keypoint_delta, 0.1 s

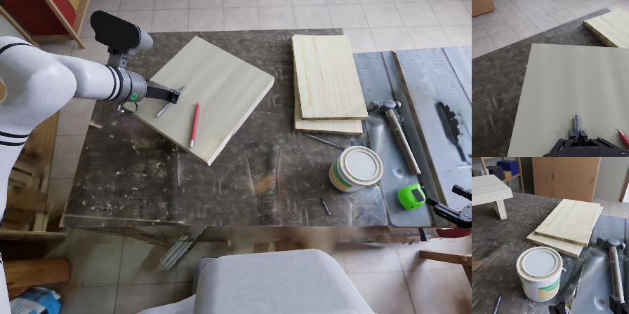R 460 504 114, -30 60 74, 92 -3 39, 62. L -157 487 376, 28 81 52, 88 1 -48, 10. Camera 677, 0 92 38, 100 0 0

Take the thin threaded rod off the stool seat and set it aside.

L502501499491500503508500494
